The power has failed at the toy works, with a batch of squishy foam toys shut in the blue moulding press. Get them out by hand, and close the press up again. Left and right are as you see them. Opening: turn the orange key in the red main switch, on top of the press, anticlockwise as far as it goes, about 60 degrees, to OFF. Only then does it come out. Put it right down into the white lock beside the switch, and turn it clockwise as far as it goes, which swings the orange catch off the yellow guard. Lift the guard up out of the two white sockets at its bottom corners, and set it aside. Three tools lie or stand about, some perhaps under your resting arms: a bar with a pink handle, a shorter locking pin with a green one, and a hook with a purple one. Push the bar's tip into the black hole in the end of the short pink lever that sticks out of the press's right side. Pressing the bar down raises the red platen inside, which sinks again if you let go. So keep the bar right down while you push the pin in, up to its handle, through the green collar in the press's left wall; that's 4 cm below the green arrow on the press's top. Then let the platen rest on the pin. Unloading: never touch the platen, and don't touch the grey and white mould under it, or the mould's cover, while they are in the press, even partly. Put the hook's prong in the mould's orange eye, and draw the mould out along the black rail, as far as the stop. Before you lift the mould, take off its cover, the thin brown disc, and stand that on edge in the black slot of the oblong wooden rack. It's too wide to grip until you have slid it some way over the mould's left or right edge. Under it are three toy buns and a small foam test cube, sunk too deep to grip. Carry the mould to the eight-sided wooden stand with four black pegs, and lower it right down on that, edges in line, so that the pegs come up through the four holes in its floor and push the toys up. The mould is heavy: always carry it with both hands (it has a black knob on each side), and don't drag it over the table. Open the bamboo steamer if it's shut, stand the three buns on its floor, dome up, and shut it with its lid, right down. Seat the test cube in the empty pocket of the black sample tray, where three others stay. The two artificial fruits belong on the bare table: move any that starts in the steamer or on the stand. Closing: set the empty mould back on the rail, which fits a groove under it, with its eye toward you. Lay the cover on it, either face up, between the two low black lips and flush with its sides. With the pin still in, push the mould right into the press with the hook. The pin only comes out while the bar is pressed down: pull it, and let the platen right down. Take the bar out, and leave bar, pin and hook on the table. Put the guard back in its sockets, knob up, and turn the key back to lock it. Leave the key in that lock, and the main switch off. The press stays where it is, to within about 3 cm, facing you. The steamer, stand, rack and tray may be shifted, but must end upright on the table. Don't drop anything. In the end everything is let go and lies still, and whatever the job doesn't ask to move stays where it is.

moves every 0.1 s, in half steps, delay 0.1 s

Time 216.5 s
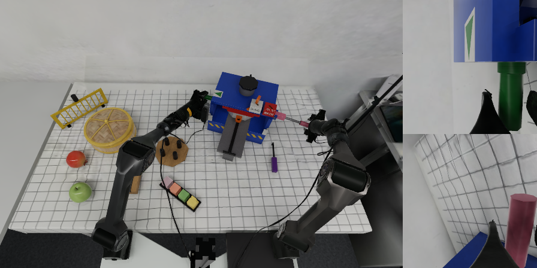C557 R626695389513576564469564430039 L512688428561518577495598481039

hold
hold
hold
R500502500500500500461 L498498499500500500461
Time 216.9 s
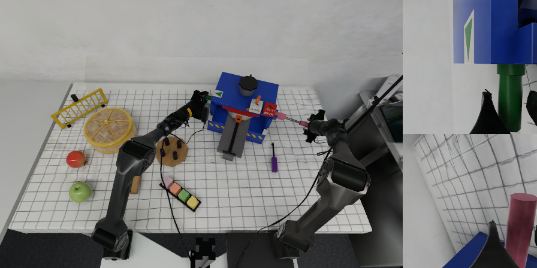C557 R626695389513576564469564430039 L512688428561518577495598481039

R500502500500500500461 L500498500500500500461
R500502500500500500476 L500500500500500500476
R498500499500500500481 L498500499500500500481
R498500499500500500481 L498500499500500500481
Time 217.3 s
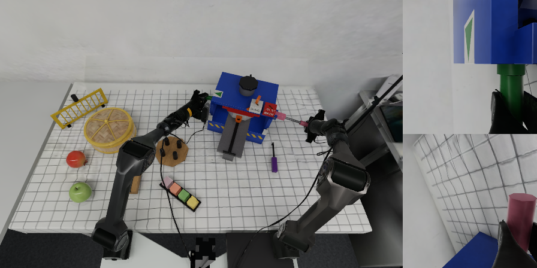C557 R626695389513576564469564430020 L512688428561518577495598481020

R498500499500500500481 L500500500500500500481
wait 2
R493514501503500511490
R485528499507500522490
R482536500508500529490
R478544502507500533490
R481534501504500527490
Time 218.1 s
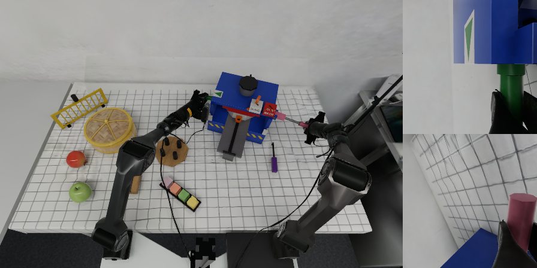C557 R626698389506573568464565433020 L512688428561518577495598481020

R484522501501500519490
R484514501498502512490
R484510501497500510490
R487510500497502510490
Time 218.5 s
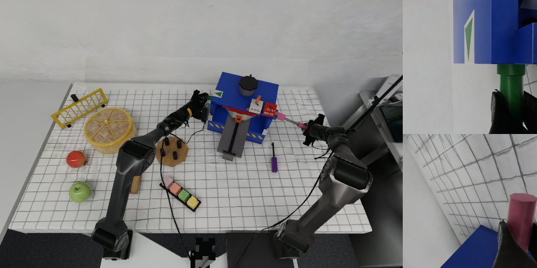C557 R626700389503573569462564434020 L512688428561518577495598481020

R487510500497502510490
R487510500497502510490
R488508501498502508490
R491506500499500506490
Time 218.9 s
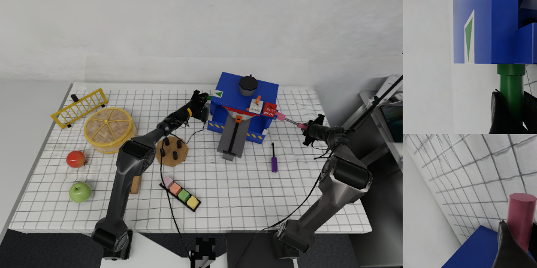C557 R625700389503573568460564434020 L512688428561518577495598481020

R491504500
R491504500
R493504501
R493504501
R493504501
R493504501
R493502501
R493502501
R493502501
R493502501
R493502501
R493502501
R493502501 L484500505
R493502501 L468500510
R493504501 L455500513
R493502501 L446500517
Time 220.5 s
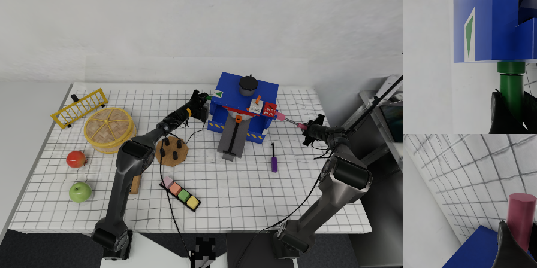C557 R625700389502573568460563434020 L509688429562518576495598481020

R493502501 L442500517
R493502501 L444500516
R493502501 L443500518
R493504501 L444500516
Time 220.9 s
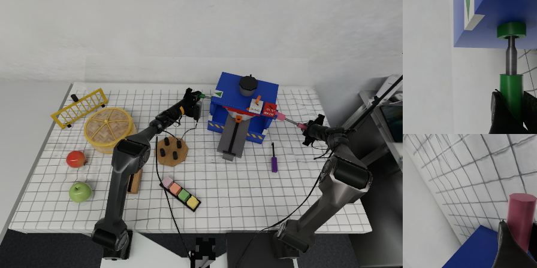C557 R625700389502573568460563434020 L502688431562518576495598481020

R493502501 L460500511
R493502501 L479498505
R493502501 L493496501
R493502501 L502496496
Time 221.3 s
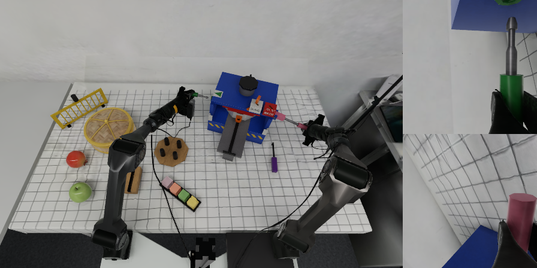C557 R625700389502573568460563434020 L496688433560519577494598480020

R493502501 L502496496
R493502501 L502496496
R493502501 L501496498
R493502501 L500496500
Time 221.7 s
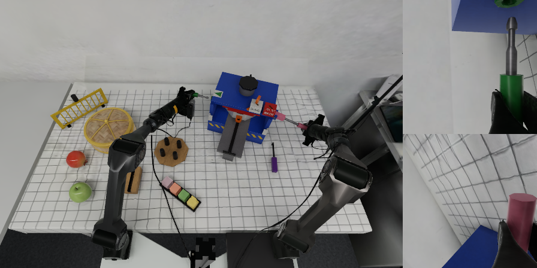C557 R625700389502573568460563434020 L496688433561519577494598481020

R493502501
R493502501
R493502501
R493502501
R493502501
R498490499497500494490 L484492492485484490490
R501476498493500483490 L468486483471470483490
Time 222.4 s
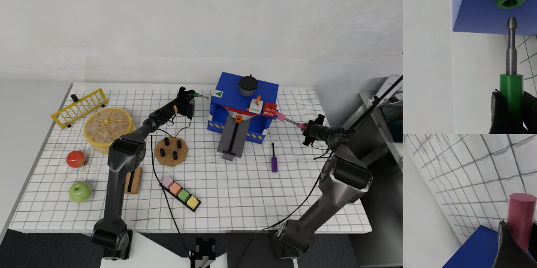C557 R625700389503573568460563434020 L496688432561519577496598479020

R503464499492500476490 L454480476456456472490
R505452498493498467490 L449476473449448469490
R506442501494494459490 L449482471449448469490
R507434504496492455490 L451488472449452471490
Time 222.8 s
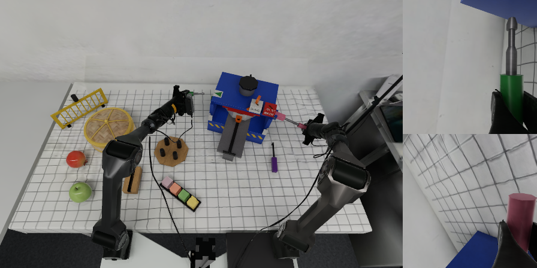C557 R626698388511578562462561430020 L487684428543531585518589458020

R503432506496492455490 L461498475460462477490
R499432506495490457490 L470504480469470482490
R496432507495490457490 L472510481472474485490
R494434508495488457490 L473512479470472484490
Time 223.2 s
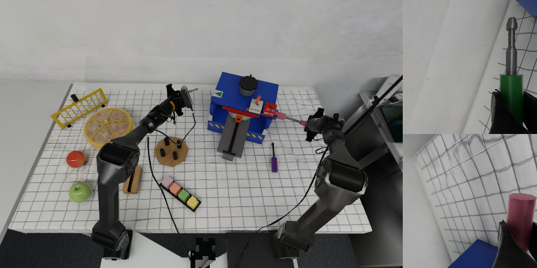C557 R626691388525578557473562427020 L481683425530542585537577449020

R490436506494488459490 L465522473459464479490
R487436507494488459490 L458528469450456474490
R489450508496488469490 L452536466448450470490
R489464508499488479490 L451544463445448467490
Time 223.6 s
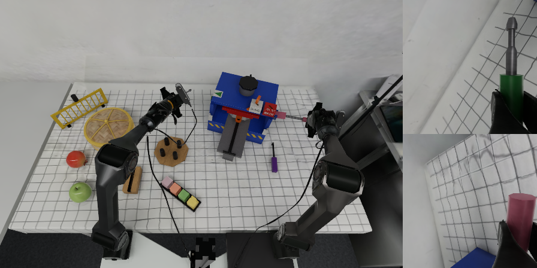C557 R626684388538576553483562423020 L472689420516562577562554444020

R511470501503488486490 L450560462445446467490
R532468494504488488490 L450574462445446467490
R548464489504488488490 L446596465444446469490
R565460484502488488490 L445610462442446468490
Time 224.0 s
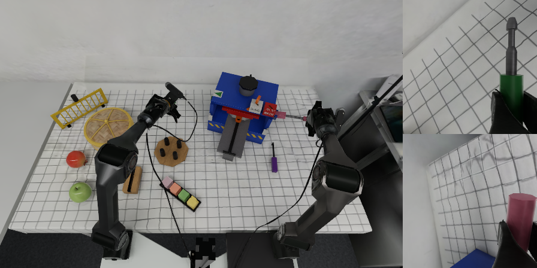C557 R626684388536577553484561423020 L465698414508577563583529453020

R582456477503490486490 L449612460442446468490
R598450472503494481490 L451610461442448468490
R595452473504498479490 L465600468457460475490
R595454473503500477490 L478590477468474483490
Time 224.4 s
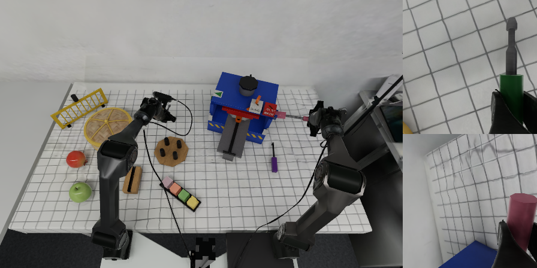C557 R626684388528578555485561422020 L456716408507591540597503476020

R595454473504502475490 L491576486482488491490
R595456473503504472490 L502568492491496495490
R595456473503504472490 L505544496
R595454473505504473490 L505528496
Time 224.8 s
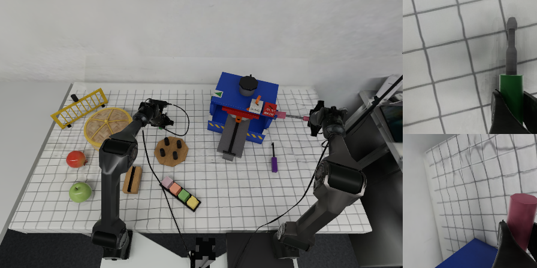C557 R626684388527579555485560422020 L454726406508593535598499482020

R595456473503504472490 L503516495
R595456473503504472490 L503512495
R595454473503504472490 L503512495
R595454473503504472490 L503512495
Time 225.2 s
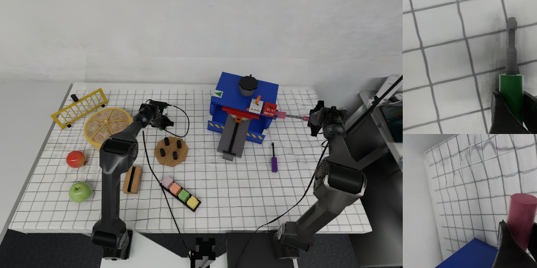C557 R626684388527579555485560422020 L454726407508593536598499482020

R595456473505504473490 L503512495
R595456473505504473490 L502508496
R595454473506504471490 L500506496
R595454473506504471490
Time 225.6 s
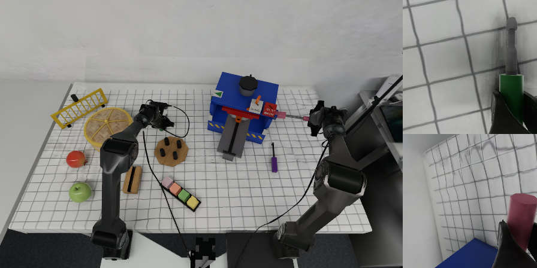C557 R626684388527579555485560422020 L455727406508593535598498482020

R595456473505504473490
R595456473506504471490
R595454473506504471490
R500500500500500500490 L500500500
hold
R510494498
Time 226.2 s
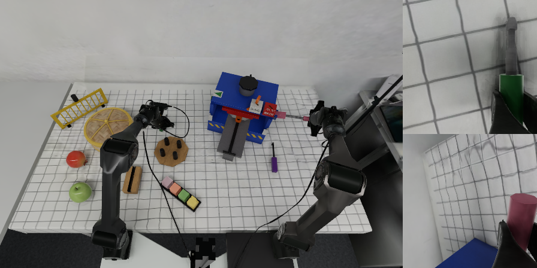C557 R626684388527579554483560421020 L455728406508594534598498482020

R514492498501498494490
R514492498501498494490
R513486500499498488490 L500500500500500500521
R512480502498496483490 L500500500500500500521
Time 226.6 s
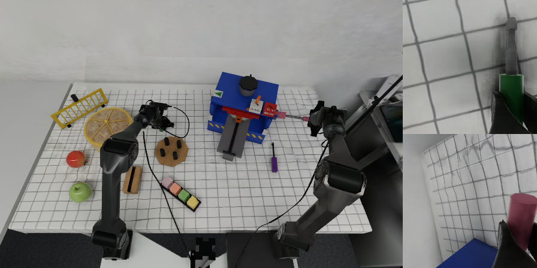C557 R626684388527580554483559421020 L455728406508594534598498482024

R511474506498494478490 L500500500500500500516
R511472506496494478490
R511476506498492478490 L496462487
R512478506500490482490 L490424472501498498500
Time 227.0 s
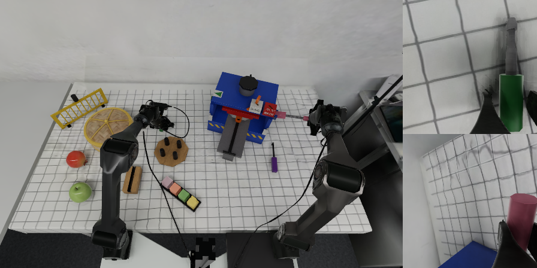C557 R625682387531581550483557420020 L454727405508594534598498482039

R513480509502488483490 L461386462507492495500
R513480509502488483490 L436364458514486491500
R513480509502488483490 L404368463525476491500
R513480509502488483490 L383378468534470491500
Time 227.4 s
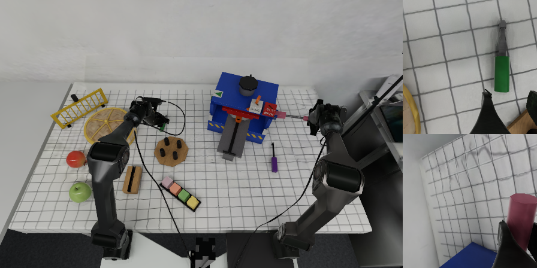C557 R625682388532580551485557419020 L444705398509590543599495490039

R511482508503488486490 L363402490546464495500
R512486506501492489490 L350420510556458497500
R511490501502494492490 L340442529560454502500
R509492500 L336454538562452503500
